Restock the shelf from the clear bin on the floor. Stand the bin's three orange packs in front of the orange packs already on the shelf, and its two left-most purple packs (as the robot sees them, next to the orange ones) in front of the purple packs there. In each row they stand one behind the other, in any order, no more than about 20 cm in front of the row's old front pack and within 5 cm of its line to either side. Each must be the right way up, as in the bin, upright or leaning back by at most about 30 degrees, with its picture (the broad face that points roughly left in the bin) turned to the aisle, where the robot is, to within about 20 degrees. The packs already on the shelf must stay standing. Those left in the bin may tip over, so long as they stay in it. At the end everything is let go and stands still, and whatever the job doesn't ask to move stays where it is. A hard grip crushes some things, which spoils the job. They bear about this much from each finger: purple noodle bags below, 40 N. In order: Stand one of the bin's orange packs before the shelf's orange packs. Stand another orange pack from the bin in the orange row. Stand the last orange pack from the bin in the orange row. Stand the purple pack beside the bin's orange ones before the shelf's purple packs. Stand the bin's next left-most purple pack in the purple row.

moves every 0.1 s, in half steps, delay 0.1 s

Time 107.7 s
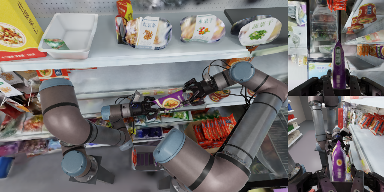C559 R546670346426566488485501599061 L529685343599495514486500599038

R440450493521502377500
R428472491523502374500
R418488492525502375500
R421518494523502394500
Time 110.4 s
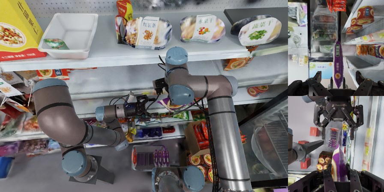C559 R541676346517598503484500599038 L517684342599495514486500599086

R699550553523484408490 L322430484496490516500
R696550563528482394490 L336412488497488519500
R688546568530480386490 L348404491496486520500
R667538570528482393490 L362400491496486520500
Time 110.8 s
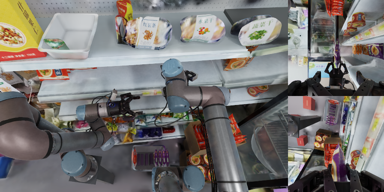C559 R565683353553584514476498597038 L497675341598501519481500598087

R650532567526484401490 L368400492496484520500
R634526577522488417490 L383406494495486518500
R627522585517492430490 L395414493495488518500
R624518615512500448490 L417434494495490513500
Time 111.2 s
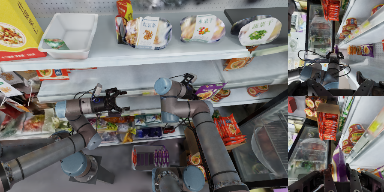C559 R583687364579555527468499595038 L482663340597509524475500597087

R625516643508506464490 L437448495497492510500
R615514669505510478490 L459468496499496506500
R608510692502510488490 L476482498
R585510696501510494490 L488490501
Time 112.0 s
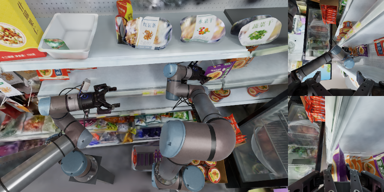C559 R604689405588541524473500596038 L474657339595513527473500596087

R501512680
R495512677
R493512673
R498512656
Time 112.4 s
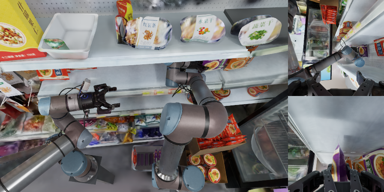C559 R605690426588541524474500597038 L474657339595514527473500596087

R502512640
R511514619
R518516605
R517518582
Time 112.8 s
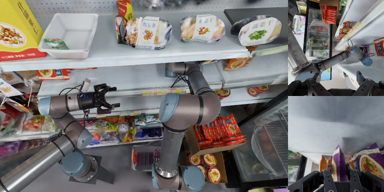C559 R605692443588541524474500597038 L474657340595514527473500596087

R514518562
R509516541
R505510525
R502506513
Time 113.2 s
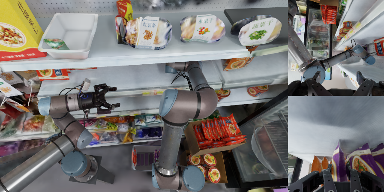C559 R607694450588541524474500597038 L474657339595513527473500596087

R501504507
R501502503
hold
R499502502500500500514
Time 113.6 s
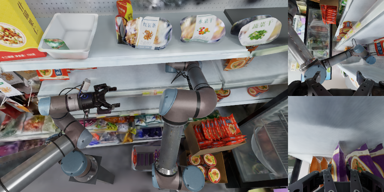C559 R607694450588541524474500597038 L474657339595513527473500596087

R497500501500500500512
R496500500500500500512
R496500500500500500512
R486500497500500500512
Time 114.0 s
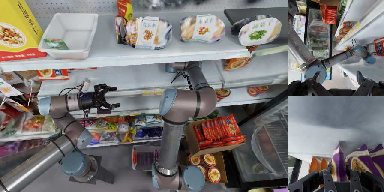C559 R607694451588541524474500597051 L474657339595514527473500596087

R476498494
R449498486
R426496478
R404492464
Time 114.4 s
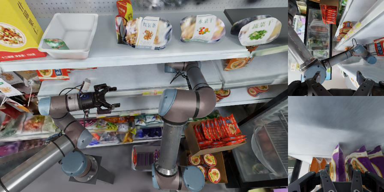C559 R603695450588541524474500597050 L474657339595514527473500596087

R390490452
R395488421
R404488391
R422486351
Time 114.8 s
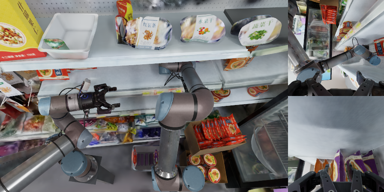C559 R591694443588541524474500597050 L474657339595514527473500596087

R437486318
R449486291
R458486275
R469488267
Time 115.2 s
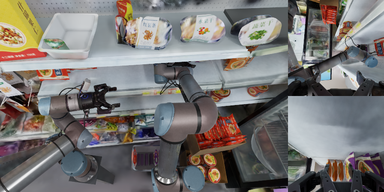C559 R583693422588541524474500597050 L474657339595514527473500596087

R476490262
R484492269
R487492275
R491494302
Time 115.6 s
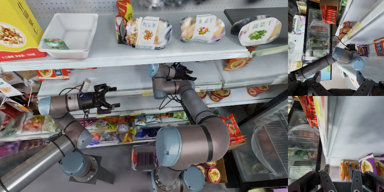C559 R581691394588541524474500597050 L474657339595514527473500596087

R494496326
R497496367
R498498399
R498498436
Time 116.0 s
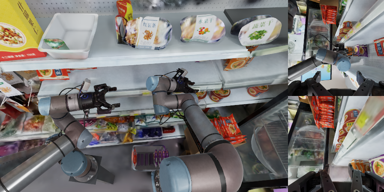C559 R580691375588541524474500597050 L474657339595514527473500596087

R499498461
R498498478
R499498488
R499500493
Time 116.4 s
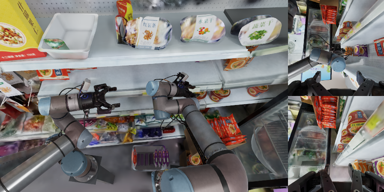C559 R580690370588541524474500597050 L474657339595514527473500596087

R500500496
hold
hold
hold
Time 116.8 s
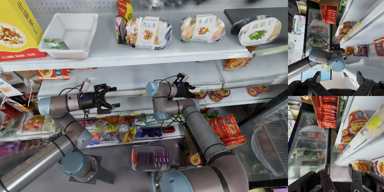C559 R580690370588541524474500597050 L474657339595514527473500596087

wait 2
R498502499499502502500
R496506495500504504500
R491516486499510511500
R489526478499516518500
R478548456499532531500
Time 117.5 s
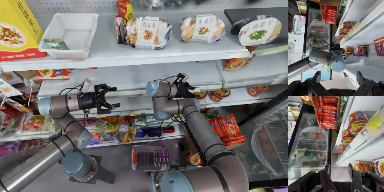C559 R580692369588543522476500597050 L474657339595514527473500596087

R471568436499544545500
R454602416499560561500
R438628400499572572500
R416658407505572571500
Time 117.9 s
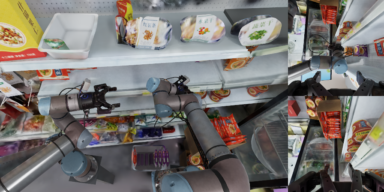C559 R576701362580560506495497600050 L474657339595514527473500596087

R398678415510570567500
R385694431513564559500
R378706443514560553500
R374712452517554548500
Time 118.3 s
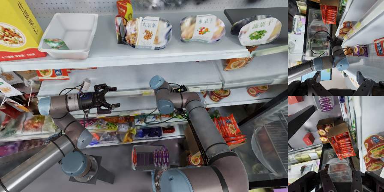C559 R563723352559580489524495597050 L474657339595514527473500596087

R371714457519552544500
R369716461520550543500
R370716464521548541500
R370716464521548541500
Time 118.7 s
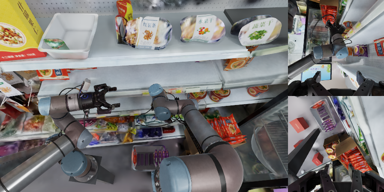C559 R548749348541590486545493589050 L474657339595514527473500596087

R370714464521548541500
R373714461519548540500
R374714459520548538500
R382716452519548536500
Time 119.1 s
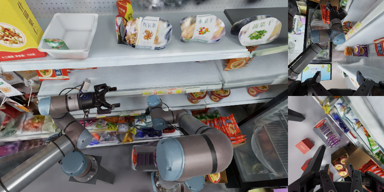C559 R533775344522597488563495578050 L474657339595514527473500596087

R390718447518548530500
R402720438516548525500
R411722429513546518500
R422724421510546515500
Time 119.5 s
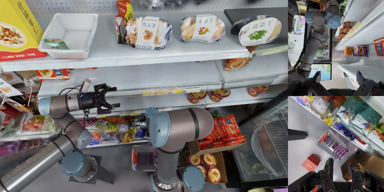C559 R520801338509599493577498563050 L474657339595514527473500596087

R430726415510546510500
R438726409507546508500
R441726407508546507500
R447728408506546506500
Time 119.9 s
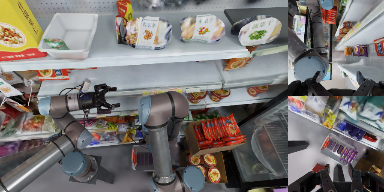C559 R511828329503600496588499547050 L474657339595514527473500596087

R451730410507546504500
R471736419505546503500
R491738429505546503500
R531736451505542503500
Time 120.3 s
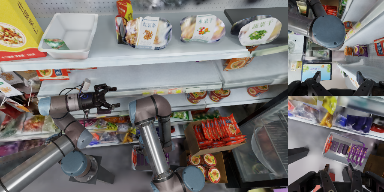C559 R506856319501600499595499530050 L474657339595514527473500596087

R565730472504538502500
R600718492502534501500
R624710510502530501500
R641700521500528500500
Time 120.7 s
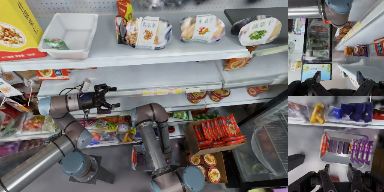C559 R514883317501600500599499515050 L474657339595514527473500596087

R650696529499526502500
R644688532499522502500
R635684537499518502500
R609666534500512500500
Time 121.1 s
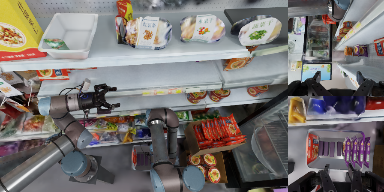C559 R532906322500600500600500505050 L474657339595514527473500596087

R587650533500508500500
R561618526
R541590520
R526558512
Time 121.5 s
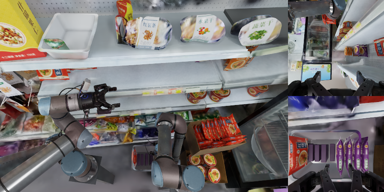C559 R542923326500600501600500502050 L474657339595514527473500596087

R515534506
R508518502
R504510500
R501506498
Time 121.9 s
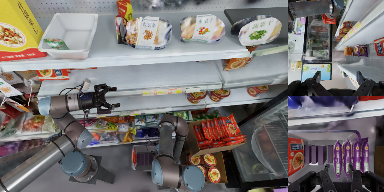C559 R543927327500600501600500501050 L474657339595514527473500596087

R501504498
hold
hold
hold
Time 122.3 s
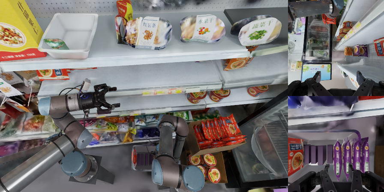C559 R544928326500600500600500501050 L474657339595514527473500596087

hold
R497506501
R498514504
R496538507
R494558511
R494582515500498500500
R493598517
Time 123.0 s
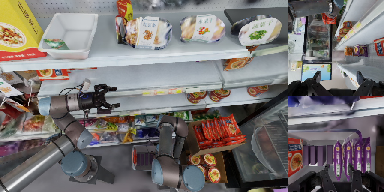C559 R543933327500600500600500501050 L474657339595514527473500596087

R493596512
R493590508
R493576505501498498500
R492566502500498496500
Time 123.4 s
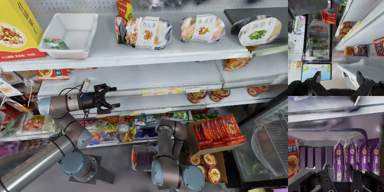C559 R543944329500600500600500502050 L474657339595514527473500596087

R490556501500498491500
R488552501499498488500
R489548499500500484500
R489546499501500482500
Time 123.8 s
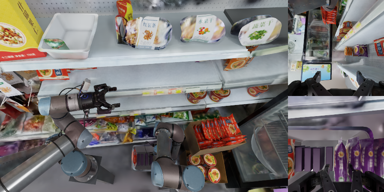C559 R541951329504600500600496502050 L474657339595514527473500596087

R491542500501500482500
R493538501501500482500
R496526500500500487460
R497514501500500491460
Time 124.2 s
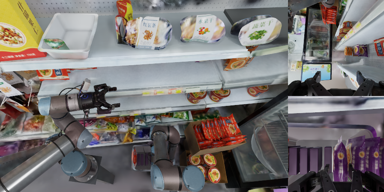C559 R540956329511599500599489502050 L474657339595514527473500596087

R497506501501500494460
R500500500
R502488501499500502460
R504480500499500506461
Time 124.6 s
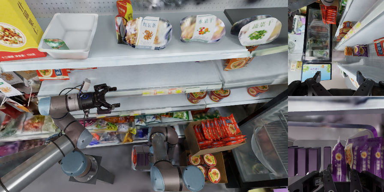C559 R540956329513599500599487502039 L474657339595514527473500596087

R510452499499500515461
R515428506501500523461
R515388497501500523490
R516356488502500522490
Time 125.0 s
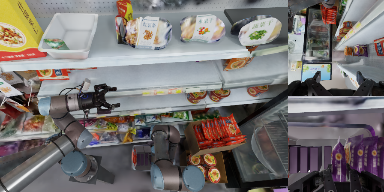C559 R541951328507600499600493502038 L474657339595514527473500596087

R512332477501500514490
R510318469501500510490
R508328468
R505344471
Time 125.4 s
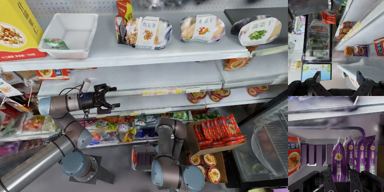C559 R543931324500600499600500502038 L474657339595514527473500596087

R503378477
R504408484
R502440492
R502464496
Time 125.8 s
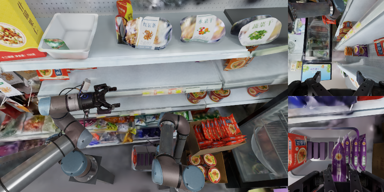C559 R543917321500600500600500502038 L474657339595514527473500596087

R502480501
R501490503
R502494505
R502496505
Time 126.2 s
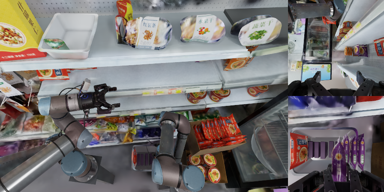C559 R543915321500600500600500502038 L474657339595514527473500596087

R502496505
R501498503
hold
hold
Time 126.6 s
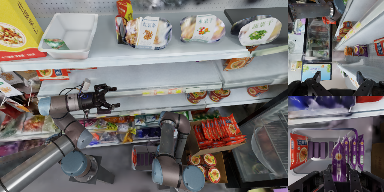C559 R543915321500600500600500502038 L474657339595514527473500596087

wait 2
R498490499
R496480498
R486454497
R477428497500496500490
R440402488500490500490
R410384481500484500490
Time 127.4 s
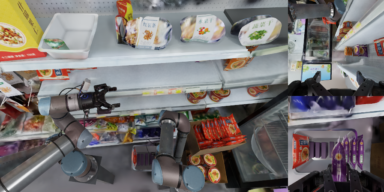C559 R541909321500600500600500503038 L474657339595514527473500596087

R375366471500478500490
R349354464500474500490
R337342464500468500490
R333332464500464500490
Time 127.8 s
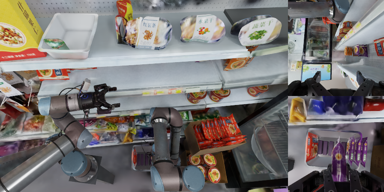C559 R526892319500600500599500512038 L474657339595514527473500596087

R351314476500458500490
R371300490502454501490
R416286516504448502490
R453276536505444503490
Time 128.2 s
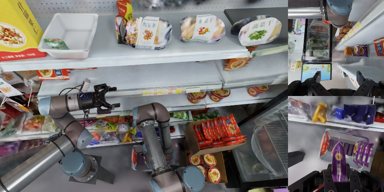C559 R509870317499600501596500529038 L474657339595514527473500596087

R490274556505442503490
R517272569505440503490
R537274579505440503490
R547276582507440504490
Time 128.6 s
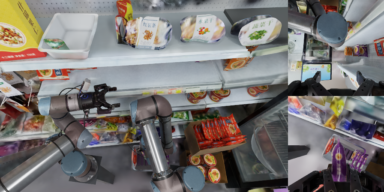C559 R508843325498600503586501552038 L474657339595514527473500596087

R553276583506440506490
R556276582508440507490
R559274575508442511490
R560272569509442516490
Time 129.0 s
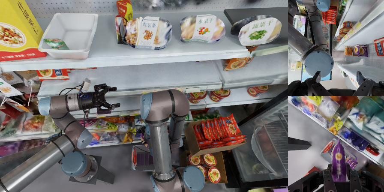C559 R514816335494600504570501571038 L474657339595514527473500596087

R564270555512444525490
R567270545512444532490
R570270531513448539490
R570272522515450544490
